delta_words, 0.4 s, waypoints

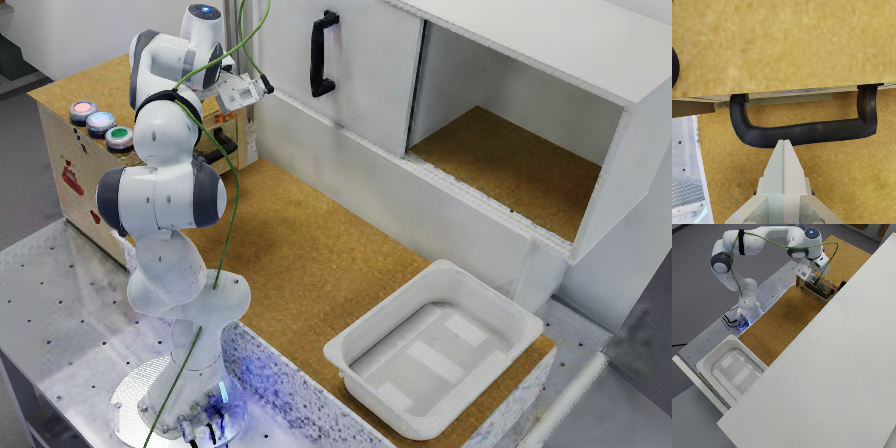R -309 1013 1530, -20 96 20, 74 1 67, 0. Camera 1294, 3 65 76, 100 -5 0

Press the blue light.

R left 145 up 53 away 7 tipnear 4 tipright 4
